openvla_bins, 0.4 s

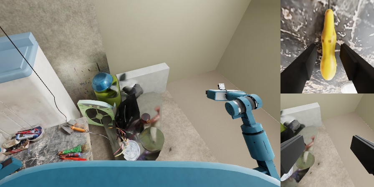R 440 -6 796, 5 -12 99, 100 1 -5, 72. L -814 531 881, 1 67 75, 74 -51 44, 37. Base. Camera 1032, -1 -66 -75

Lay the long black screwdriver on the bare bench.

128 126 127 129 127 128 255 127 124 123 128 128 128 132 128 128 128
